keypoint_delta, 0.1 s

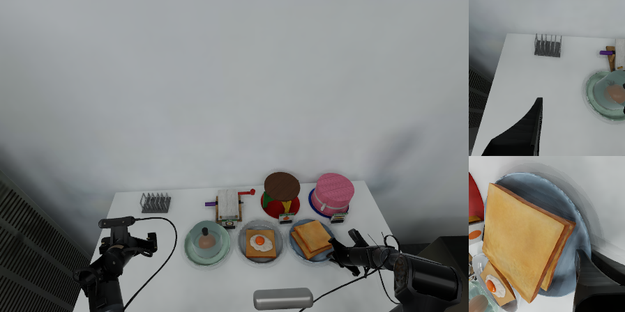R 341 938 391, -33 87 37, 57 50 -65, 6. L -310 697 352, -7 71 70, 100 1 10, 96. Camera 959, -2 71 70, 100 2 0

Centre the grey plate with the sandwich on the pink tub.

R500465501503502498497497505 L500500500496500499505500501
